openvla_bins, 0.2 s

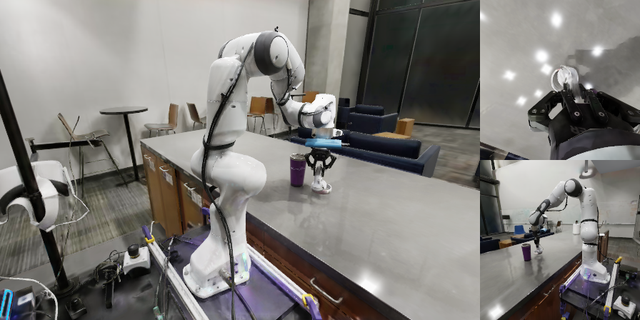R 359 61 1058, 2 95 31, -94 -9 34, 34. Camera 618, -2 -94 -34

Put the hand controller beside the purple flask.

128 130 129 128 128 128 1
